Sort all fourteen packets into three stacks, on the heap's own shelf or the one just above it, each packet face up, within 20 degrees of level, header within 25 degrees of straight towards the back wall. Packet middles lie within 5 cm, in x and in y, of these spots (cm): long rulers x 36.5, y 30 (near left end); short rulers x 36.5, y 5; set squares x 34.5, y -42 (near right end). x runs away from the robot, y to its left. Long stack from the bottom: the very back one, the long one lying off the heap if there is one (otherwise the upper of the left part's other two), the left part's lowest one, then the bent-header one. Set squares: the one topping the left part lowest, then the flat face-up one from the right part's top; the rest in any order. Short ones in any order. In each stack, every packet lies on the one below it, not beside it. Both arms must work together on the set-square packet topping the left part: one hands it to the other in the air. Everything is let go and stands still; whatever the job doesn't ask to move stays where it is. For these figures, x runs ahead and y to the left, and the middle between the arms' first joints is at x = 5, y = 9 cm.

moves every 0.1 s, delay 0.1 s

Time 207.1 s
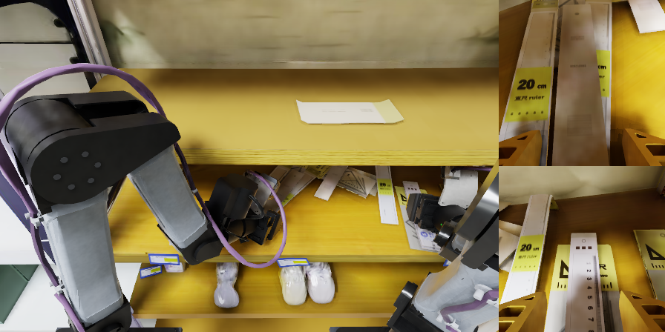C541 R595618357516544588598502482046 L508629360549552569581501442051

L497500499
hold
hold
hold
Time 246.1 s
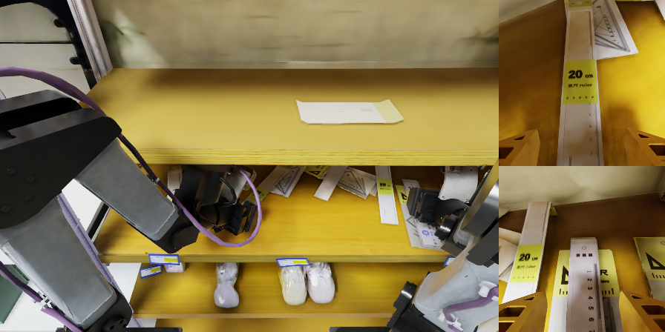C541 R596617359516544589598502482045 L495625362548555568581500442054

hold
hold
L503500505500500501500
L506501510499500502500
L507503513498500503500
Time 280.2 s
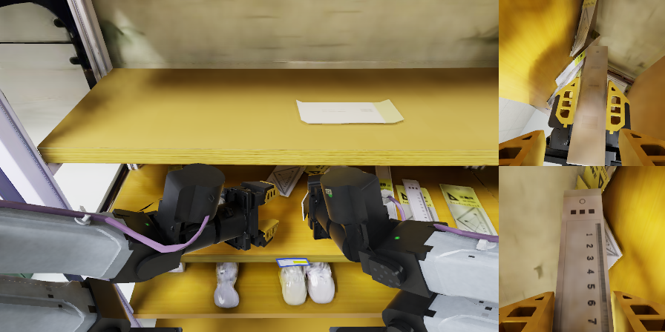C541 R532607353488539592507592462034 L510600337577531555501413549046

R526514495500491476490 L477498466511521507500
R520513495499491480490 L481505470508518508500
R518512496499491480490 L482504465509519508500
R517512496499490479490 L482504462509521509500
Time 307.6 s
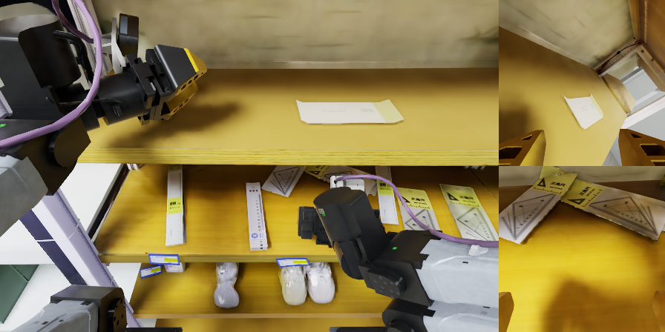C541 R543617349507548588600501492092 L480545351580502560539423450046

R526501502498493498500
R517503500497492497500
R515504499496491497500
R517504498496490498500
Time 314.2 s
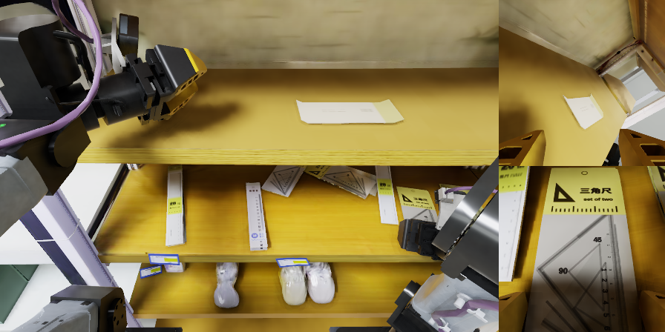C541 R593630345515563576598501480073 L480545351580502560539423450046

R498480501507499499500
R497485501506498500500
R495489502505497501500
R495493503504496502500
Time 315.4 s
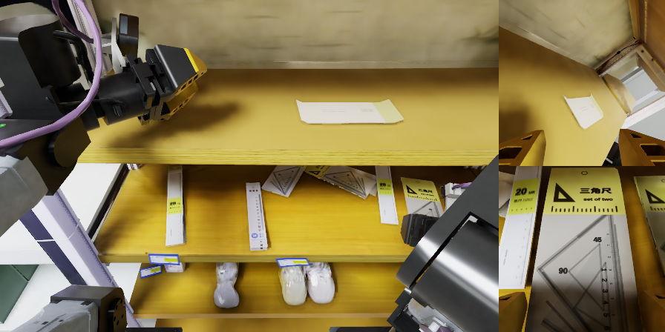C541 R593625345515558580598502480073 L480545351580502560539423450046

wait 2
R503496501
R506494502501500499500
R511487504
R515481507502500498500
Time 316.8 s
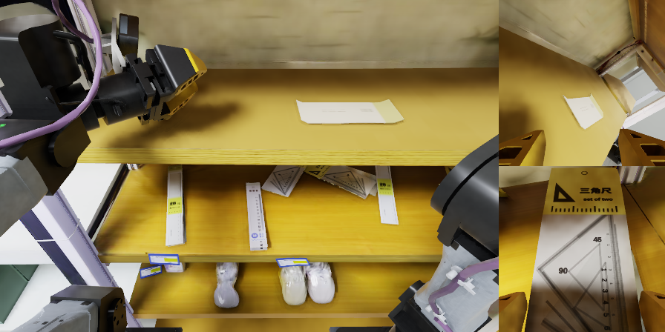C541 R614614347521555581597500475073 L480545351580502560539423450046

R517519501499494501500
R512520501499495500500
R508512502500495498500
R508508502501496496500
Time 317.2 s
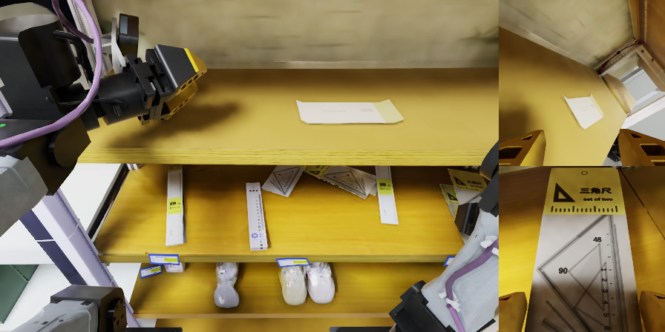C541 R619621346515558580597505478073 L480545351580502560539423450046

R508506502502497496500
R508504502502497496500
R506503502501498497500
R505504502499498497500
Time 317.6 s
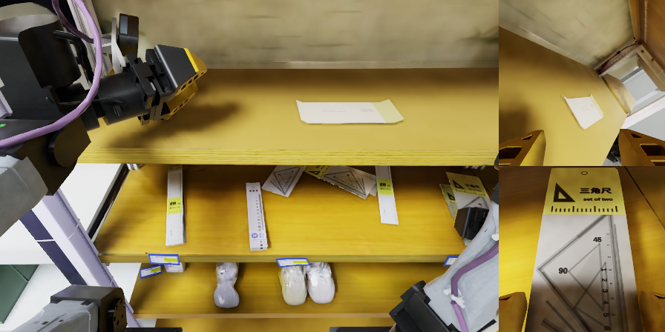C541 R620623346514558580598505479073 L480545351580502560539423450046

R505507502497498497500
R505511501495498498500
R505514500494499498500
R504515499494500499500
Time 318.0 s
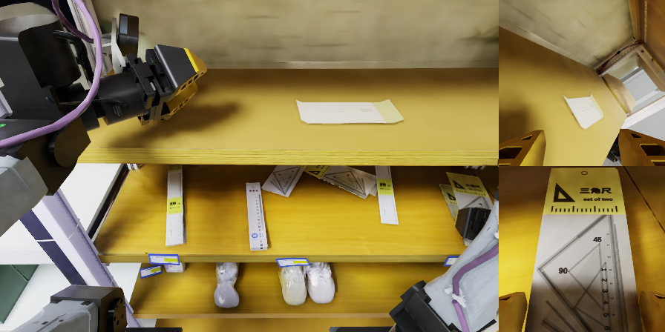C541 R621623347514558580598504480073 L480545351580502560539423450046

R502515499494500499500
R502515499495499499500
R502515499496499499500
R503515499496499498500
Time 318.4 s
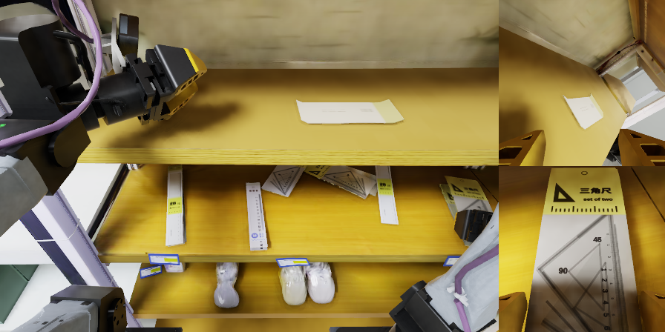C541 R620625346513560579598505480073 L480545351580502560539423450046

R503512500497500498500
R504509500497500497500
R504508500498500497500
R503508500498500497500
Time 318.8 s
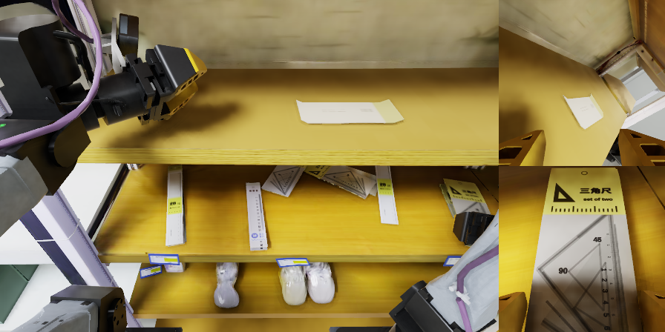C541 R621627346513561578598505480073 L480545351580502560539423450046

R502508500497500498500
R501509499497500498500
R500508499
R500505499
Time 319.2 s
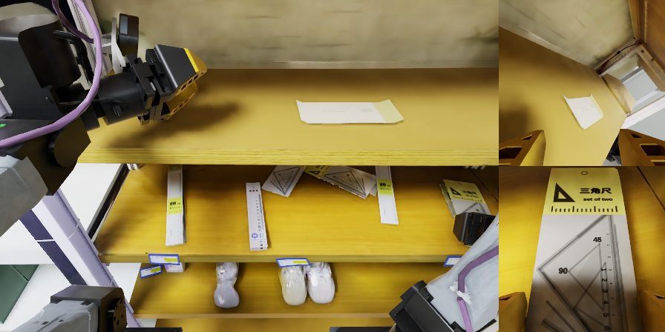C541 R621628347514561578598503480073 L480545351580502560539423450046

R500503499
R499502499
R498502499
R498502499
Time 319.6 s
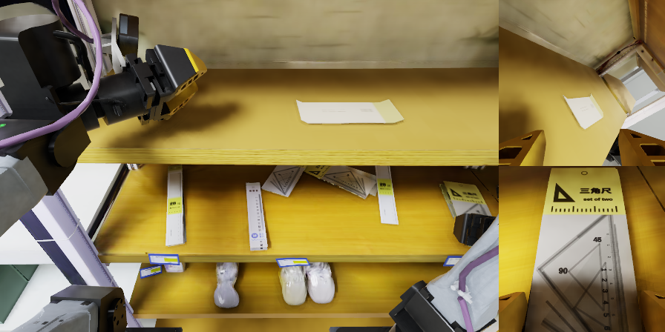C541 R622628346515562577598501480073 L480545351580502560539423450046

R498502499
R498502499
R498501500
hold
hold
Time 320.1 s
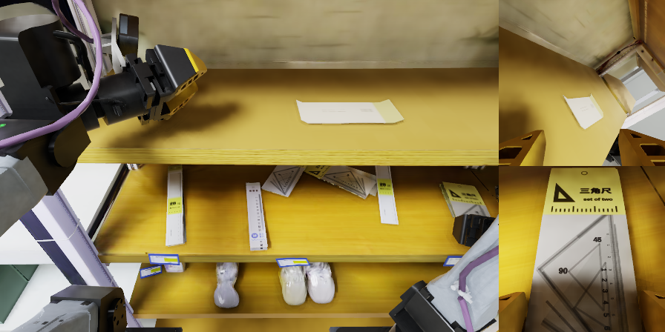C541 R621629346515562577598502480073 L480545351580502560539423450046

hold
R500501500
R500502500
R500502500
hold
R499501500500500501514
R499501500500500501512
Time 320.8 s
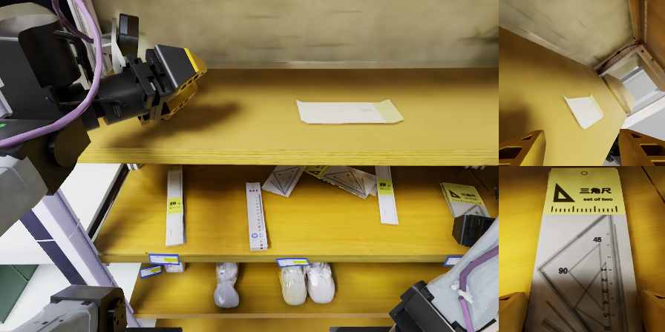C541 R621629346515562577598501480075 L480545351580502560539423450046

R499501500500500501508
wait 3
R499493500502500500500
R500485500503500500500
R500478500505500500500
R499471500506499499500
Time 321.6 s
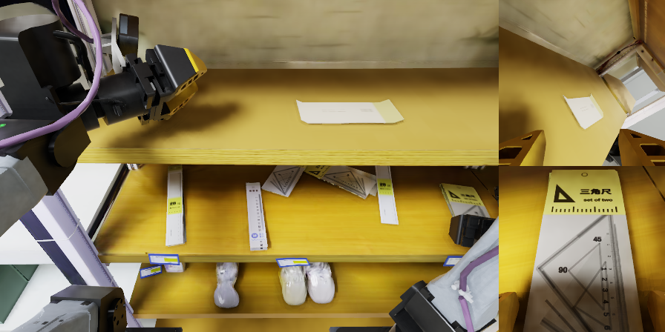C541 R621629346515562577598502480085 L480545351580502560539423450046

R499466501508499499500
R499465500508500499500
R486471504509500499473
R472476510510501499473
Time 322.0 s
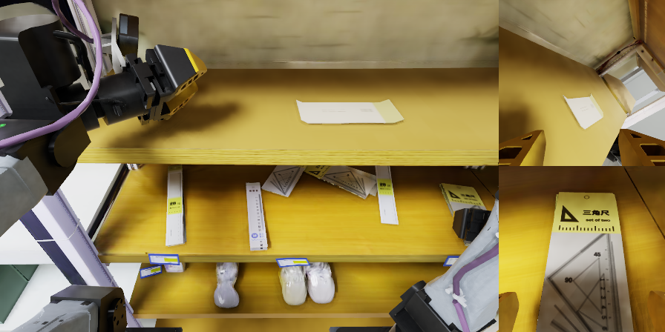C541 R621622347516558580598500481079 L480545351580502560539423450046

R465483512510501499485
R464484516511501498500
R470482515512503496500
R475482513512505495500
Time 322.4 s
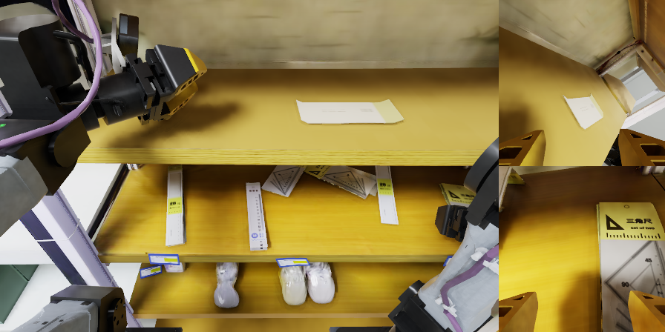C541 R606621349512553584599504484058 L480545351580502560539423450046

R477483513512506494500
R478483513512506494500
R481483513511507494500
R483481515510507495500
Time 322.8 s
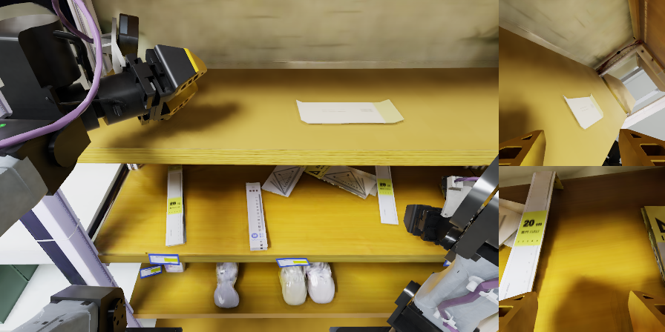C541 R592623352510548587599505486058 L480545351580502560539423450046

R487480516509507495500
R491481515508508496500
R496487512505508497500
R501491510503509497500
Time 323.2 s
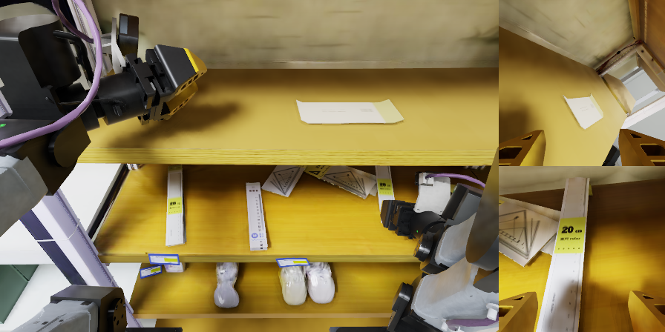C541 R582622357509545589599504488058 L480545351580502560539423450046

R504493508502508497500
R504495507501508498500
R505496505501507498500
R505496506501506498500
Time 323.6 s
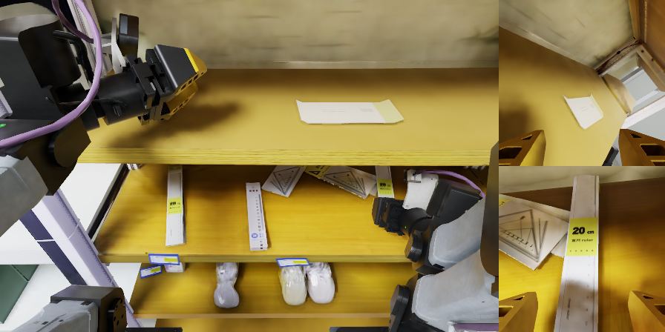C541 R579623358511547588599503487058 L480545351580502560539423450046

R506496505501506498500
R505496506501505499500
R505494507502505498500
R506493507502505498500
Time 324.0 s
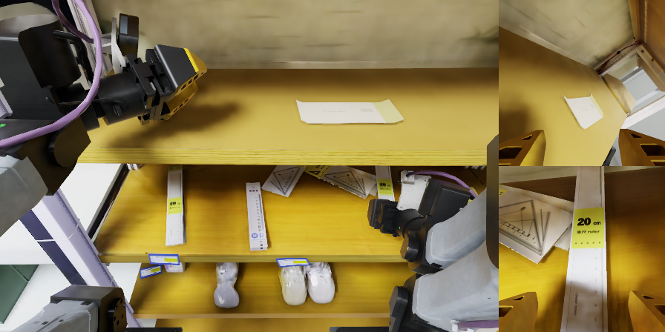C541 R577626358511551585599502486058 L480545351580502560539423450046

R508490507504505498500
R510487507505505498500
R510487507505505498500
R510486507505505498500
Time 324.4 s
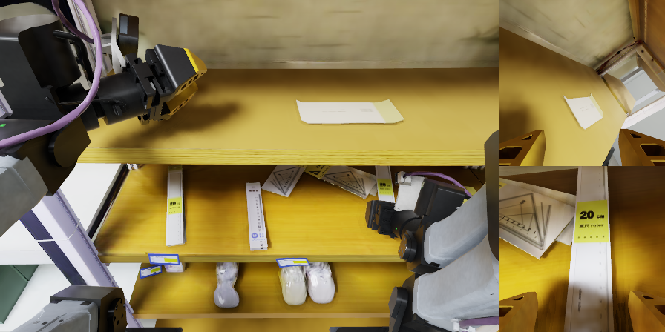C541 R577627358511552584599502485058 L480545351580502560539423450046

R509486507505504498500
R508486508505503498500
R506487508505502498500
R505488507505502498500
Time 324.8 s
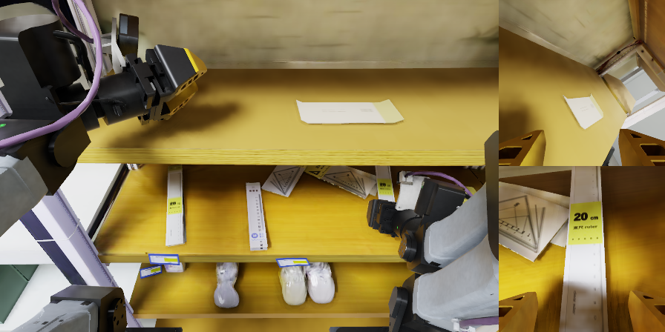C541 R578626359514552585598502483058 L480545351580502560539423450046

R503492504503501499500
R501496502
R500498501
hold
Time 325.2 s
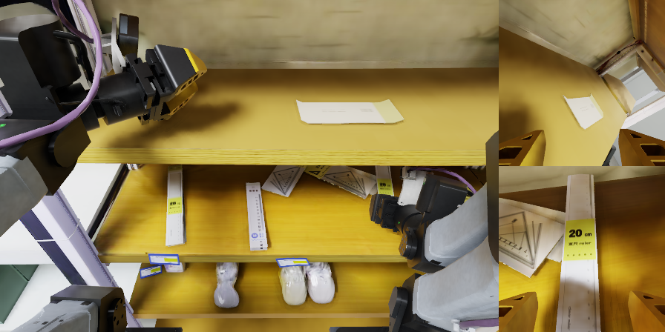C541 R579623360516548586598501481058 L480545351580502560539423450046

R499502499
R499501499
R499501499
R499502499
R499504499
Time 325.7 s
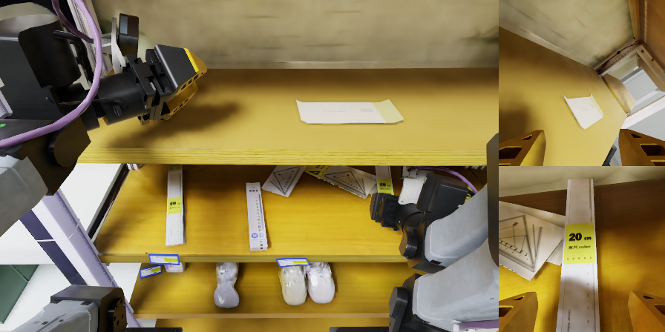C541 R580623360516547587598501481058 L480545351580502560539423450046

R499504498
R499504498
R499504498
R499503499
R499503499
R500502499
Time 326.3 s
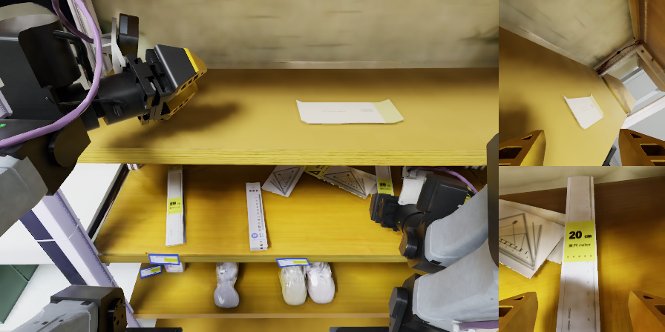C541 R579623360516548586598501481058 L480545351580502560539423450046

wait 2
R500502508
R501503516
R502508520501501499500
R503507521504503498500
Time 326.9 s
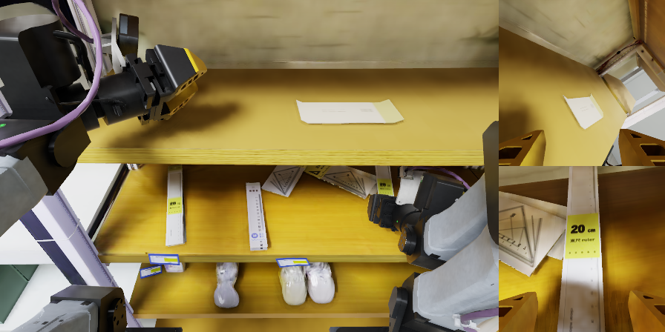C541 R579626362514552584598502482058 L480545351580502560539423450046

R505505515505503498500
R506498512508503497500
R505497507507503498500
R504499504505502498500
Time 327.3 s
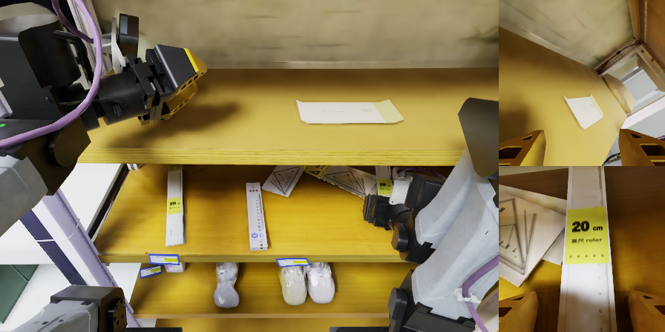C541 R579631366515552584598501481058 L480545351580502560539423450046

R502499501504502499500
hold
hold
R500499498
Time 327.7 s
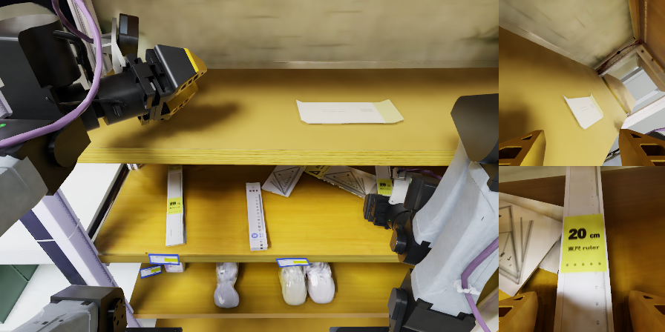C541 R580631367516549586598501481058 L480545351580502560539423450046

R500500498501501500462
R500500497500501500462
R499501497500500500480
R499502497500500500486
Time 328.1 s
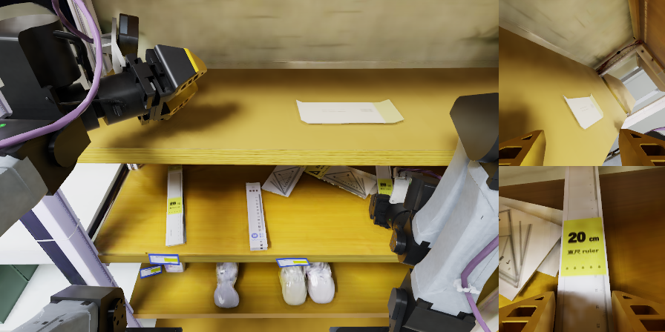C541 R580630367517548586598501480034 L480545351580502560539423450046

R499501498500500500486
R500501499499500500486
hold
hold
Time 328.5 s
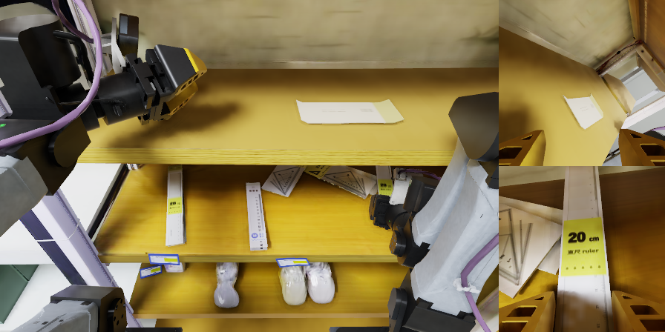C541 R580630367517548586598501480034 L480545351580502560539423450046

R500496499500500500490
R500490499
R500485499502500499490
R500481500503500499490
R499485498
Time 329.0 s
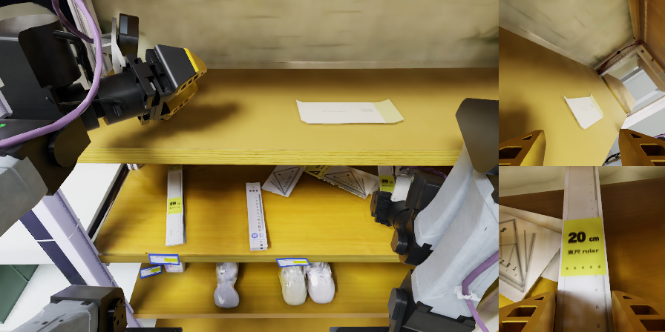C541 R580626367518545588598501480034 L480545351580502560539423450046

R499487497501500500490
R499492498
R499499498
R499503498
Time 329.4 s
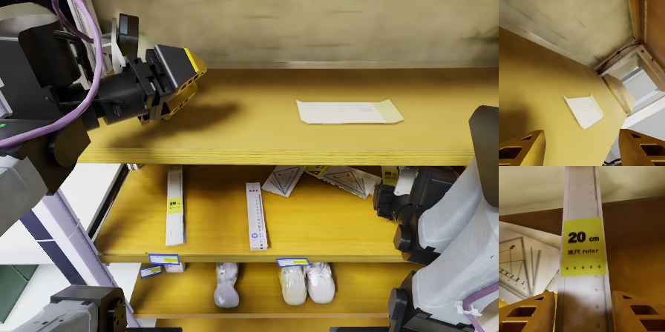C541 R580622367518542589598500480034 L480545351580502560539423450046

hold
hold
hold
R500498500
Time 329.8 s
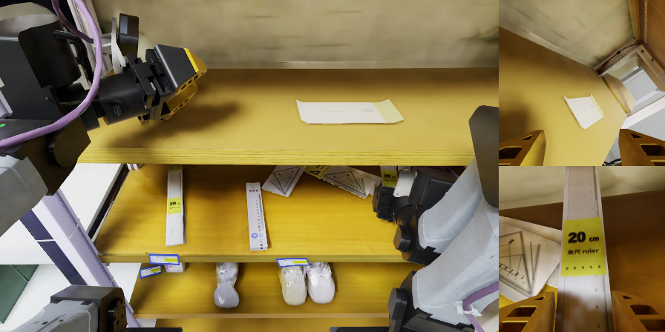C541 R580623366518544588598501480034 L480545351580502560539423450046

R500497500
R500498500
hold
hold
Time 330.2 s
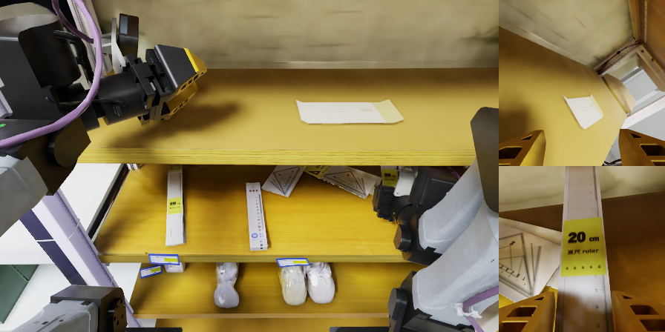C541 R580622366518543588598501480034 L480545351580502560539423450046

hold
R501497497501499500490
R502494495503498500490
R503490491505497499490
R503487490507495499490
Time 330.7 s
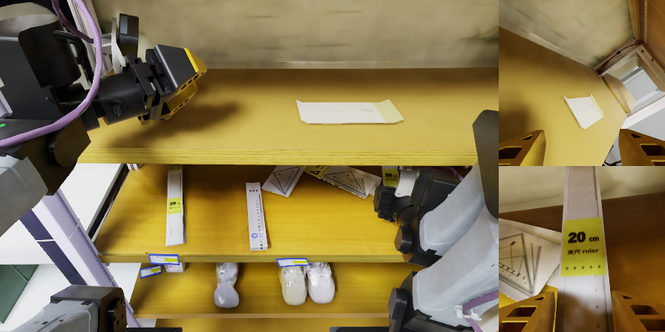C541 R580621365519542589598501479034 L480545351580502560539423450046

R502484491508492498490
R502480494510489496490
R503480498509485496490
R503481501508482496490
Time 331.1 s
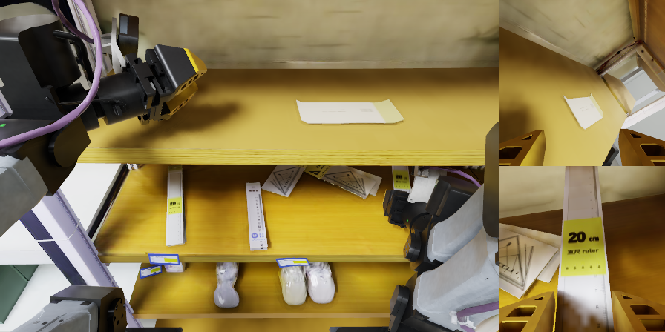C541 R584619361517538591598503480034 L480545351580502560539423450046

R499482503507478496490
R495483505505475496490
R486494508500474496490
R478507508495475497490
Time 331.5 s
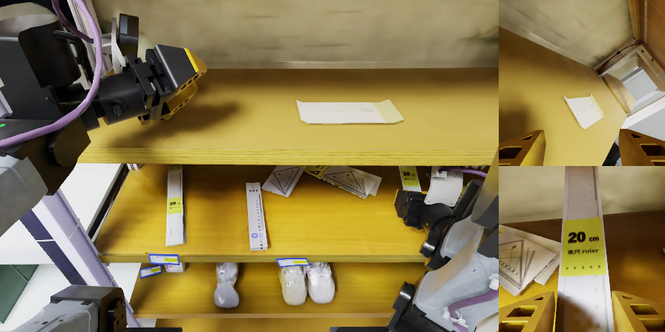C541 R587616360506534594600503492034 L480545351580502560539423450046

R477515510491479498490
R481520513489484499490
R486518514489487500490
R490515513490490500490
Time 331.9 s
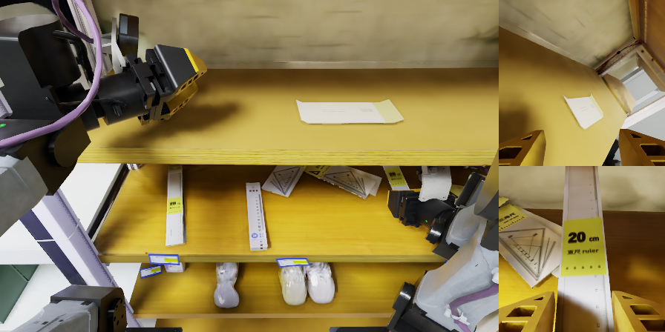C541 R582619363491541591600501509034 L480545351580502560539423450046

R495511511491493499490
R497510509492495499490
R500509506494497499490
R501508503496498499490
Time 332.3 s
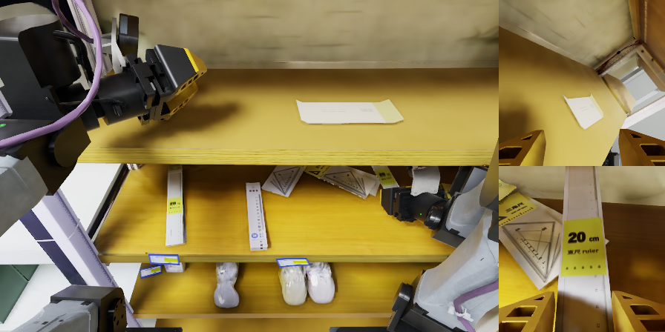C541 R580621366486547587599502515034 L480545351580502560539423450046

R501507503494498499490
R501507504493498498490
R501507504491498498490
R501507504490498497490
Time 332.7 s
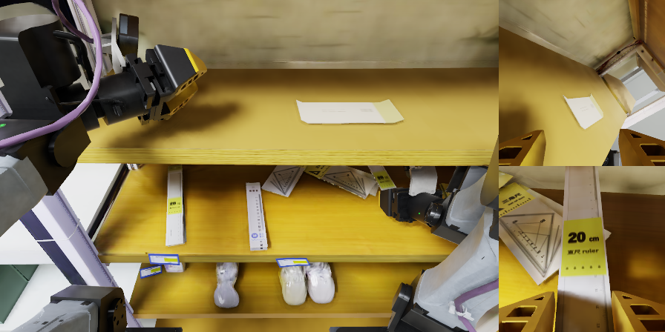C541 R580623366486552584599503515034 L480545351580502560539423450046

R501508503492498498490
R502509502495498498490
R502507502497498498490
R502508502498498499490
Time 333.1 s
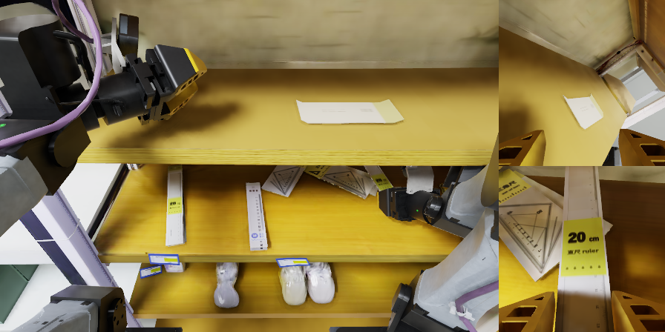C541 R580624366486557581599503515034 L480545351580502560539423450046

R501509503
R501508503
R501506503
R500505502
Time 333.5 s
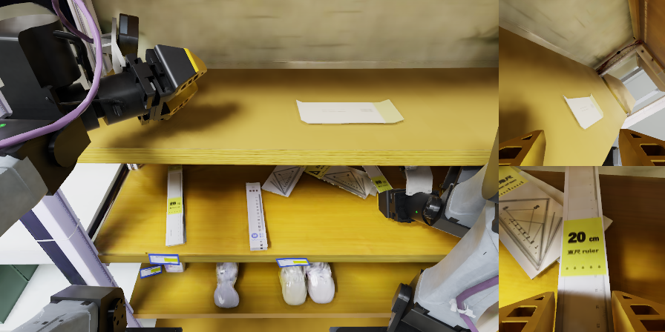C541 R580626366487558580599503515034 L480545351580502560539423450046

R500505502
R500505502
R500505502
R500504501
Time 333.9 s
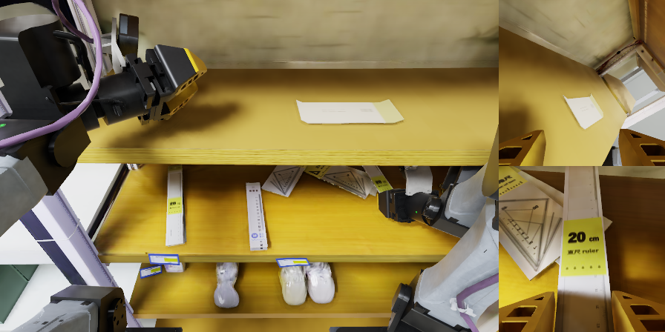C541 R580626367487557581599502515034 L480545351580502560539423450046

R499504500
R499504499
R498504498
R498504497
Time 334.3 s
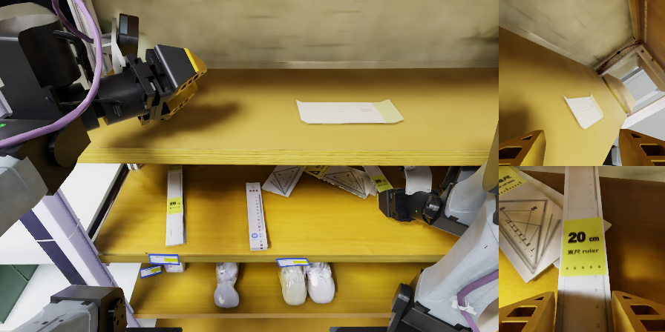C541 R580626367486557581599501516034 L480545351580502560539423450046

R498503497
R498503497
R498503497
R498503497
R499503498
R499502498
R499502498
R499502498
R499502498
R499502498
R499502498
R499502499
R498501499
R499501499
R499501499
R502501495499499500490
R504501492
R506501487499497500490
R510499485500497499490
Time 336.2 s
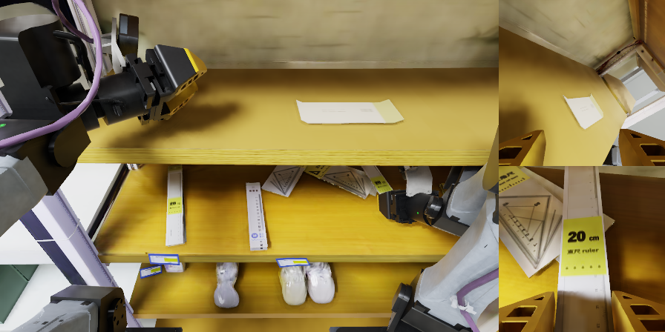C541 R580627367484558580598502518034 L480545351580502560539423450046

R511497483500497499490
R512494485501496498490
R512491486502496497490
R512490488503495496490
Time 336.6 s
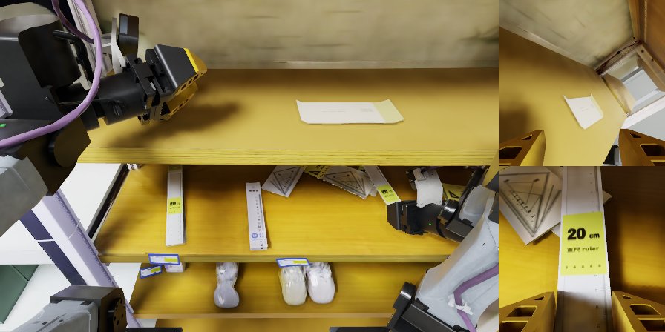C541 R583629360480560577598505521034 L480545351580502560539423450046

R511489488503495496490
R512489488503494496490
R512488487503494495490
R511488487504494495490
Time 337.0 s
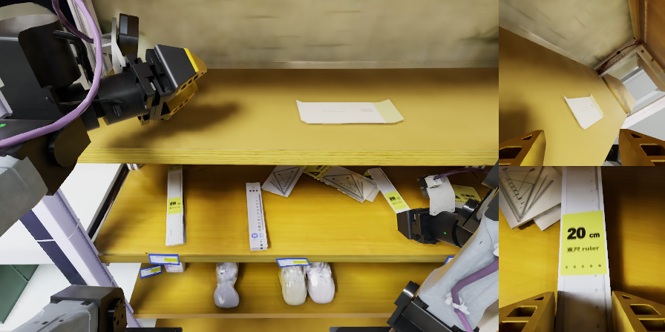C541 R586629354477561576597507524034 L480545351580502560539423450046

R510489487504493495490
R509489487504493495490
R509488488504492495490
R508489488504492495490
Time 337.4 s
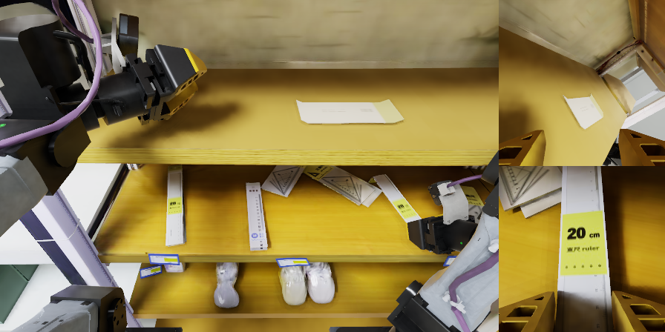C541 R588629348474562574596506528034 L480545351580502560539423450046

R507490488505492496490
R506490487505492496490
R505490487505492496490
R504490487505492496490
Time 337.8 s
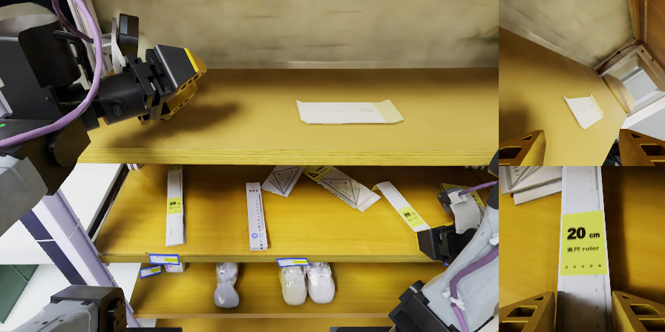C541 R590628342471563572594506533034 L480545351580502560539423450046

R503490487505492496490
R502490487505492496490
R501490487505492496490
R501491486505493497490
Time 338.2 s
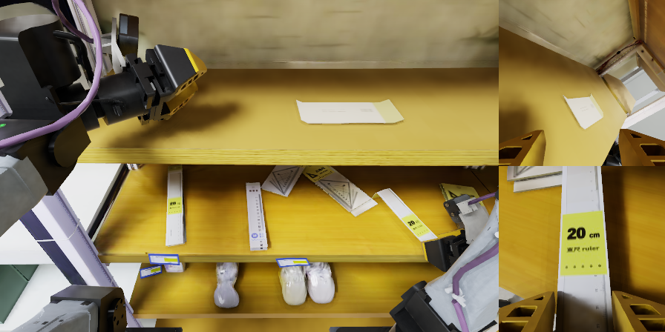C541 R590627336466563570592506539034 L480545351580502560539423450046

R502493491504495497490
R502494492503495496490
R502494493503496496490
R503495492502497496490
